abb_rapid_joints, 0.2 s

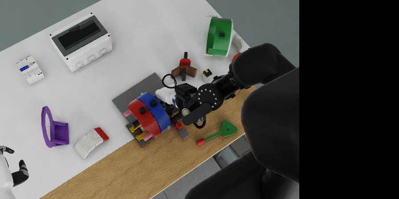R joints 87 6 -43 71 -6 -32 -34, 406 -39 60, -14 66 -74, 99 8 -11, 22, tips -110 116 151, -124 163 166, -106 114 121, -122 112 104, -143 110 95. L joints -19 80 -31 -99 67 33 -4, 416 408 291, 46 -64 -61, 88 24 42, 27, tips 48 113 187, 51 175 197, 52 125 145, 71 130 131, 93 133 126. Camera 27 244 1173, 36 -22 -91, -52 -85 0
T_ROB_R: MoveAbsJ [87.0,6.4,-43.5,71.3,-5.6,-32.1,-33.9], vmax, fine, tool0;
T_ROB_R: g_MoveTo 21.7;
T_ROB_R: Set_thumb [-110.3,116.1,150.8];
T_ROB_R: Set_index [-123.7,163.3,165.5];
T_ROB_R: Set_middle [-106.3,114.0,121.1];
T_ROB_R: Set_ring [-122.0,112.1,104.1];
T_ROB_R: Set_little [-143.3,110.0,95.2];
T_ROB_L: MoveAbsJ [-19.4,79.9,-30.7,-98.6,66.8,33.1,-3.5], vmax, fine, tool0;
T_ROB_L: g_MoveTo 26.7;
T_ROB_L: Set_thumb [48.2,112.8,186.6];
T_ROB_L: Set_index [51.3,175.3,197.2];
T_ROB_L: Set_middle [52.4,124.8,144.7];
T_ROB_L: Set_ring [70.6,129.6,131.2];
T_ROB_L: Set_little [92.7,133.1,125.7];

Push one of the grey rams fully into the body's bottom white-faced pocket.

T_ROB_R: MoveAbsJ [86.8,6.0,-43.6,71.5,-5.7,-32.2,-33.5], vmax, fine, tool0;
T_ROB_R: g_MoveTo 16.6;
T_ROB_R: Set_thumb [-110.4,115.9,150.8];
T_ROB_R: Set_index [-123.7,163.1,165.5];
T_ROB_L: g_MoveTo 29.9;
T_ROB_L: Set_thumb [48.2,113.4,186.5];
T_ROB_L: Set_index [51.3,174.7,197.2];
